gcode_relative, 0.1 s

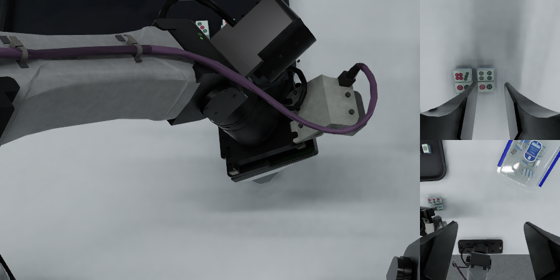R 271 -275 314, 49 0 -87, -1 -100 0, 87. L 181 -74 42, 0 -52 -86, -100 -7 4, 34. Camera -114 -1 717, 43 -1 -90, 0 -100 1

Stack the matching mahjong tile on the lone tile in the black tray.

T2 G91 G1 X0.0 Y-0.2 Z-3.0 A-0.1 B-0.1 C0.1 S35.6
